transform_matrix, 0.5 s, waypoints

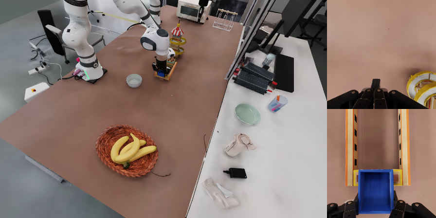R 498 -326 72, -1 16 -99, 99 10 0, 52. L 570 254 281, 0 0 -100, 11 -99 0, 0. Camera 851 -1151 851, -20 55 -81, 90 43 7
right matrix: -0.103 0.995 -0.015 0.498 0.982 0.104 0.157 -0.326 0.158 0.002 -0.988 0.072; gripper: 0.052
left matrix: 0.994 0.105 -0.001 0.570 0.105 -0.994 0.003 0.254 0.000 -0.003 -1.000 0.281; gripper: 0.000

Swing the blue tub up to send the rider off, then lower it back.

right matrix: -0.104 0.995 -0.011 0.499 0.980 0.104 0.170 -0.329 0.170 0.007 -0.985 0.063; gripper: 0.012
left matrix: 0.994 0.107 0.001 0.570 0.107 -0.994 0.003 0.254 0.001 -0.003 -1.000 0.281
